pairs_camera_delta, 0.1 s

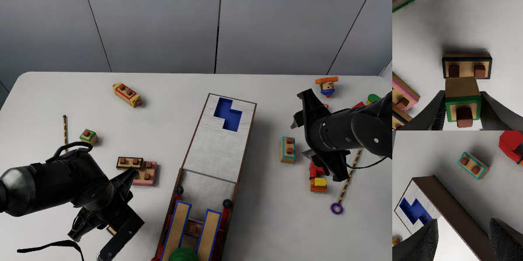R 214 15 565, -8 11 99, 36 93 -8, 50. L -174 169 609, -5 45 89, -60 70 -38, 31. Camera 665, 0 -58 -81

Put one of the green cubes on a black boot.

R: position x=+0 y=+0 z=+0 grip=-1 | L: position x=+4 y=+0 z=+4 rotation rx=+0.9 ry=+1.4 rz=+0.9 grip=-13
